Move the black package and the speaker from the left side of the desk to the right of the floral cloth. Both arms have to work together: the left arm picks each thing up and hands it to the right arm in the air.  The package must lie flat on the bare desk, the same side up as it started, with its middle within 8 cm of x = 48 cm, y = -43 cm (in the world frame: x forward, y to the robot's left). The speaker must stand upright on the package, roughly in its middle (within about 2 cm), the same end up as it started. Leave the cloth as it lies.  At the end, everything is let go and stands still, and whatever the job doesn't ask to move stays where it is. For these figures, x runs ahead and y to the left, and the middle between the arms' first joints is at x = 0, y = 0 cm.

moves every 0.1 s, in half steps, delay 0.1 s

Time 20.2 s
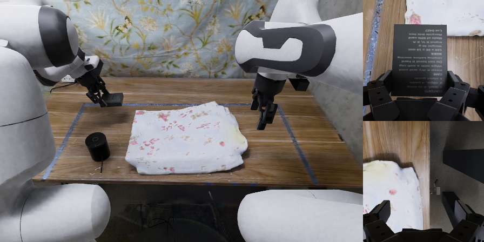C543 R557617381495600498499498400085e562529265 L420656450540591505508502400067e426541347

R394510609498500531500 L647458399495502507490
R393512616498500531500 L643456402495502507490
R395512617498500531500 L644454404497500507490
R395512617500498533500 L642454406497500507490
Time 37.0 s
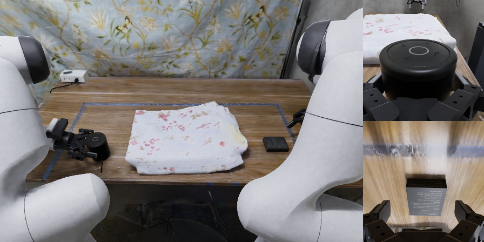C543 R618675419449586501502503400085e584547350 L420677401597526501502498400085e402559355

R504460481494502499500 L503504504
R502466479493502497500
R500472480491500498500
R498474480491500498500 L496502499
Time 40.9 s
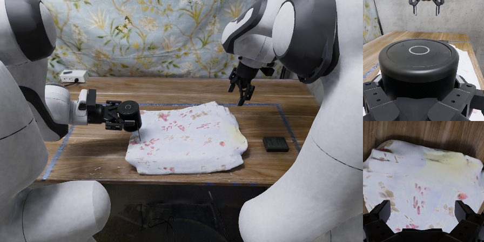C543 R551639434482598497526502403085e559528327 L459645415594524524524503403076e424533334

R377486476503494483500 L657478517492478502490
R374492470505494483500 L655476520493478504490
R375494468505494483500 L645476520495480503490
R377496468505494483500 L637474519495482503490
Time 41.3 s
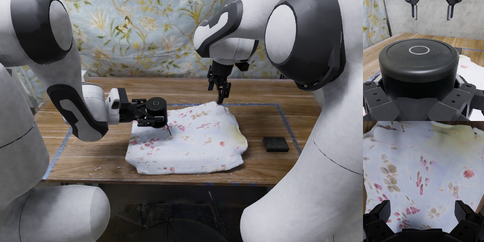C543 R530636432491600498532501405085e555527324 L484644421591524535535501406076e433531332

R396496472503494485500 L609476513496484503490
R416496476502496487500 L584478512498488502490
R455496489502500491500 L545480509501492504490
R484496499501502494500 L516482507501494504490
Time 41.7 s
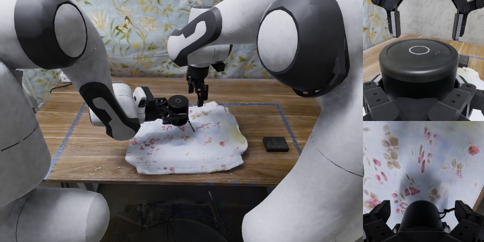C543 R512636426498600500537501407085e552527323 L503643423588525540542499409076e439530331

R504496507 L497484505
R508496509 L493486504
R508496509 L494484501
R508496509 L494484501
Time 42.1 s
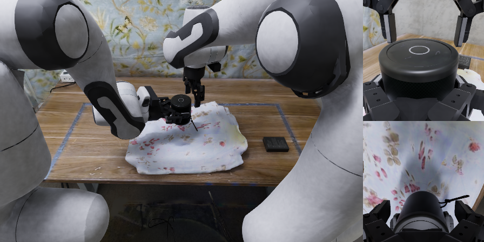C543 R511636426499600500537501407085e551527323 L504643424587526541543499410076e440530330

R506498507 L496484499
R503500504 L497486496
L499490494
R498502498 L500496492
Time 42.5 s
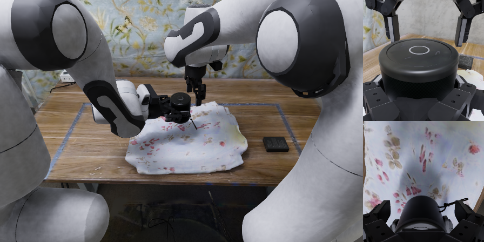C543 R512635427500600501536501407085e551527323 L504641425587526543544501410076e440529329

R496504499 L498500492
R496504501 L496504493
R498504502 L497504495
R500504502
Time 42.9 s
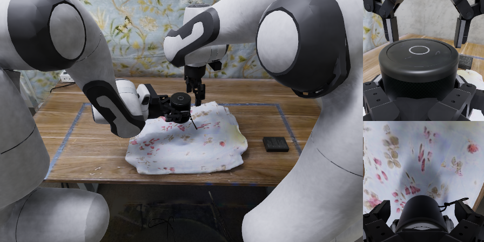C543 R512635426500600500536500407085e551527323 L504641424586527543544501410076e440529328

R501504504
L502496502
L502496502
L502496502
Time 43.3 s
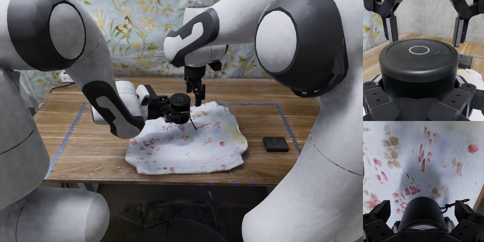C543 R512635427500600500535500406085e551527323 L503641423586527543544500410076e440529328

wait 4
R487502495500498500500
R473504489500494500500
R462504485500492500500
R458506482500490500500
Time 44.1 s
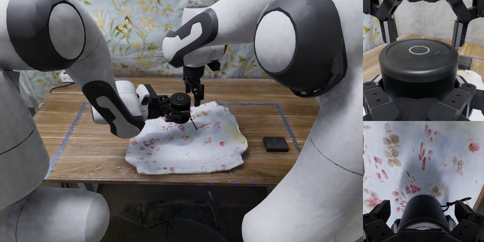C543 R510635426500600500537500407085e551527323 L504641424587526543544500410076e440529328

R469506486500494500500
R471504489500494500500
R476504491
R478502490500496500500
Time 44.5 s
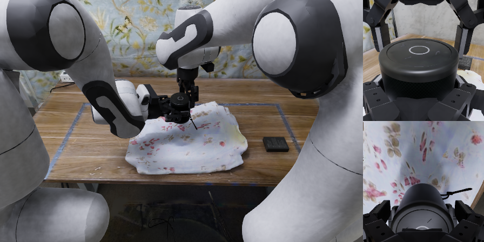C543 R505636424500600499540500408085e550527323 L504641424587526543544500410076e440529328

R482502493
R482502493500496500500
R482502493
R480502492500496500500
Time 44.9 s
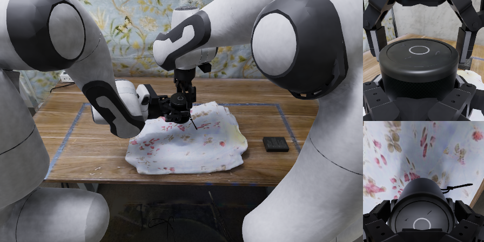C543 R503636423500600499542499409085e549527323 L504641424587526543544500410076e440529328

R478502492
R482502493
R487502496
R493502497
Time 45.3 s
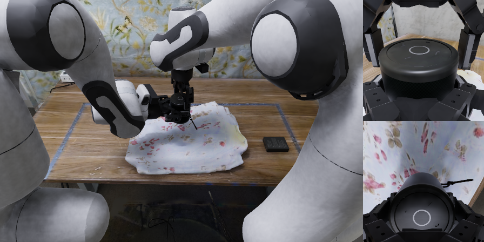C543 R500636422500600499544499410085e549527323 L504641424587526543544500410076e440529328

R496502499
R496502499
R496502499
R496502499
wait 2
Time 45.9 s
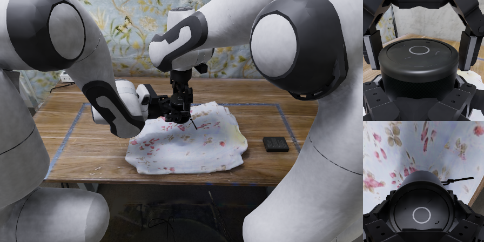C543 R499636422500600499544499410085e549527323 L504641424587526543544500410076e440529328

hold
R503500504
hold
hold
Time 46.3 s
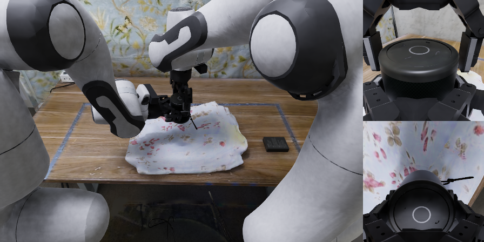C543 R499636422500600499543499410085e549527323 L504641424587526543544500410076e440529328

hold
hold
hold
R500500500502498500460
R500500500502498500460
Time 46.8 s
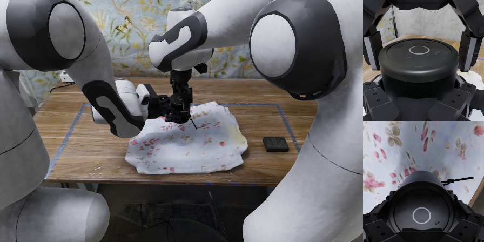C543 R500636422500600499543499410085e549527323 L504641424587526543544500410076e440529328

R500500500500498502460
R500500498500500502460
R500500498500500502460
R500500498500500502460
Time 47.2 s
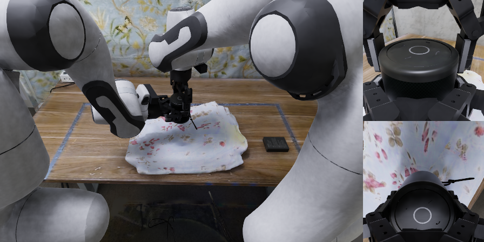C543 R499636422500600500544500410076e549527323 L504641424587526543544500410076e440529328

hold
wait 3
L500502500500502500514
L500502500500502500509
L500502500500502500509
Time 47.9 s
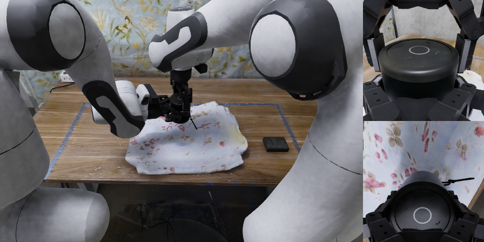C543 R499636422500600500544500410076e549527323 L504641424587526543544500410079e440529328

hold
L499508494
R500496498 L499508494
R500494498 L499506496
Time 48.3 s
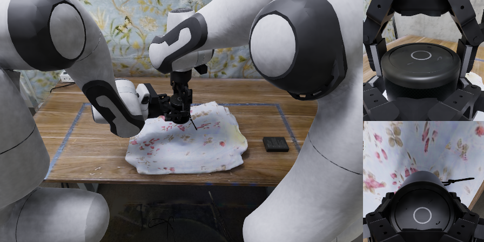C543 R500637422500600500544500410076e549527323 L504640424587526542544500410085e440529328

R500494500 L499506496
R500494500 L498504498
R502494500
R502494500
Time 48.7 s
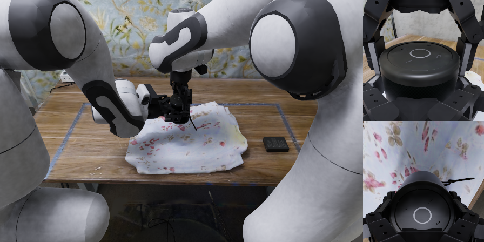C543 R499637422500600500543500410076e549527323 L504641424587526542543500410085e440529329

R520494508 L479494488
R538494519 L459488478
R570496525 L429478463
R593496528 L406464450
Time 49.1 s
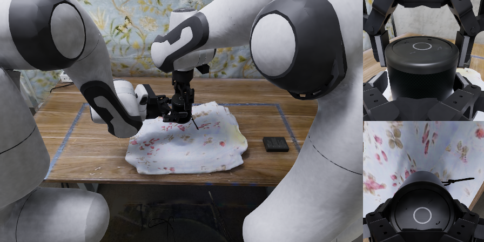C543 R502637423499600500544500410076e549527323 L501642423587527541543500410085e439529328

R619500515500510498490 L390452439
R636504497500518498490 L388444431
R646506475500524498490 L402446430
R651506461500526500490 L417450435
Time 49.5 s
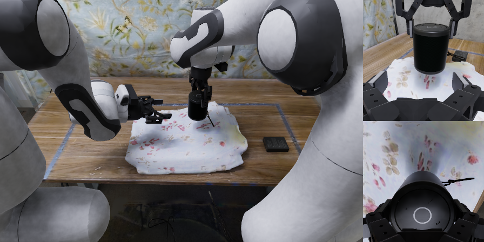C543 R520637428500600499539499408076e553527323 L486639418587527541542499409085e436527322

R652506455500526500490 L451462451
R652506455502526500490 L476472464
R651508457502526500490 L497480476
R649512460502528500490 L504486481
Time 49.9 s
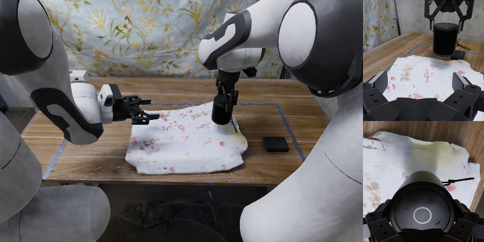C543 R544639423500600498525498403076e558525317 L477635413587527542543500410085e434524314

R648518466502526500490 L505488483
R649522470502526500490 L503488485
R641528480502524498490 L503488485
R630534486502522498490 L502488489
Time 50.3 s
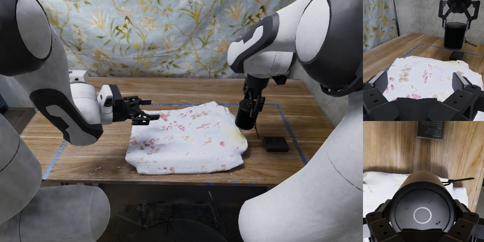C543 R568641419499600499510499401076e563524314 L477635412587526541543499410085e434524313

R603534494502518498490 L501490494
R580534500499514496490 L500494498
R544528503499508496490
R518522507 L496504503
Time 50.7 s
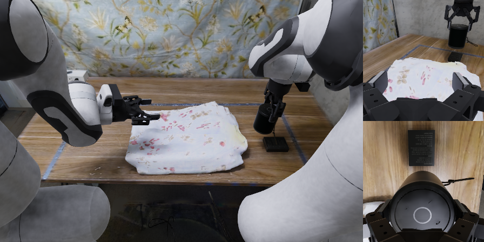C543 R585644417499600500500500400076e565524314 L478633410587526542543500410085e435524310

R502516510 L497506505
R498512509 L499506504
R498510509 L501504504
R498510509 L501504504
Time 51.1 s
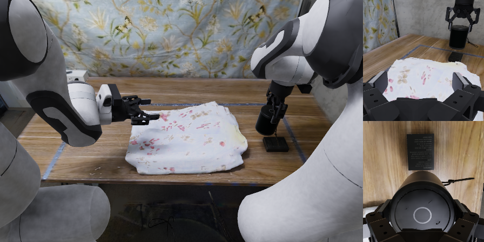C543 R587645417499600500499500400076e565525316 L478633410587526542543500410085e435524310

R499508506 L501504504
R499504506 L499504504
R501500506 L499504504
R503496505 L499504504
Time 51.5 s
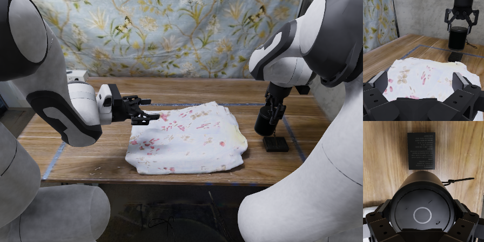C543 R586647417499600499500499400076e565525317 L478633410587526542543500410085e435524310

R505494503 L499504504
R504496501 L499504504
L501504504
R503500495 L501504504
